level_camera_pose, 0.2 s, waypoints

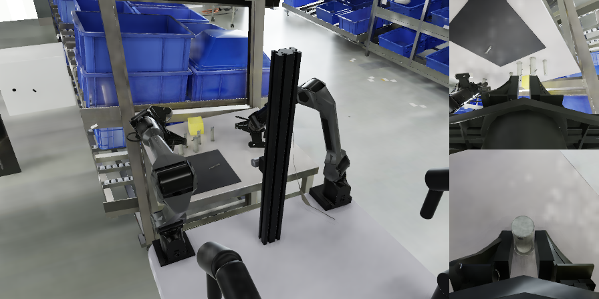R 123 837 1389, -2 64 77, 100 2 0, 23. L -192 693 1044, 15 77 62, -97 1 23, 15. Camera 870, 0 56 83, 100 0 0
R531709597498564577600502500023 L452673511515577562403501523015

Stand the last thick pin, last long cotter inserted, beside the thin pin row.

R531709597498564577600502500038 L455675516520577561405500531016
